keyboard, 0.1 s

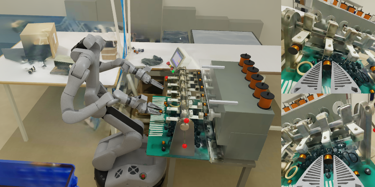R 137 1109 1390, 89 45 6, -9 32 -94, 28. L 174 1105 1711, 86 45 -24, -10 -31 -94, 28. Camera 1341, 0 56 83, 100 0 0

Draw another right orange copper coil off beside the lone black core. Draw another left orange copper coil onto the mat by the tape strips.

R> f1 x11 L> f1 w1 x11
